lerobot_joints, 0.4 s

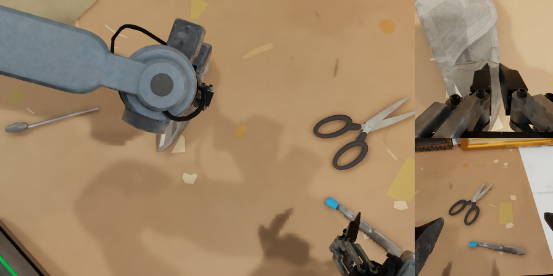R joints -94 54 38 107 29 -19 -14, 427 -312 240, 78 26 -57, 29 -96 -3, 101. L joints 37 -72 37 -78 -99 4 -72, 426 66 59, 31 14 -94, 41 -91 0, 10. Camera 194 -197 960, 20 20 -96, 70 -71 0
{"right_j1.pos": -93.8, "right_j2.pos": 53.9, "right_j3.pos": 37.6, "right_j4.pos": 106.8, "right_j5.pos": 28.6, "right_j6.pos": -19.5, "right_j7.pos": -14.3, "right_grip.pos": 100, "left_j1.pos": 36.9, "left_j2.pos": -72.2, "left_j3.pos": 37.2, "left_j4.pos": -77.9, "left_j5.pos": -98.6, "left_j6.pos": 3.9, "left_j7.pos": -71.9, "left_grip.pos": 9}

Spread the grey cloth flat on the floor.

{"right_j1.pos": -93.8, "right_j2.pos": 53.9, "right_j3.pos": 37.6, "right_j4.pos": 106.8, "right_j5.pos": 28.6, "right_j6.pos": -19.5, "right_j7.pos": -14.3, "right_grip.pos": 100, "left_j1.pos": 37.9, "left_j2.pos": -71.1, "left_j3.pos": 37.0, "left_j4.pos": -76.1, "left_j5.pos": -98.2, "left_j6.pos": 3.2, "left_j7.pos": -69.0, "left_grip.pos": 0}
